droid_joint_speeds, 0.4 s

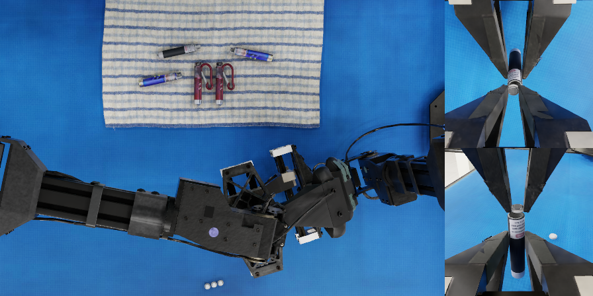R joints 17 32 56 1 -88 0, -118 -60 60, -28 96 -2, 96 28 0, 11. L joints -13 40 -34 0 84 -28, -119 -56 95, 1 1 -100, -96 -27 -1, 7. Camera -20 -14 860, 0 -1 -100, -2 -100 1

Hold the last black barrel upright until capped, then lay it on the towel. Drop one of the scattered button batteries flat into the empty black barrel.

[0.00, 0.00, 0.00, 0.00, 0.00, 0.00, 1.00, 0.00, 0.00, -0.01, 0.00, 0.01, 0.00, 0.53]
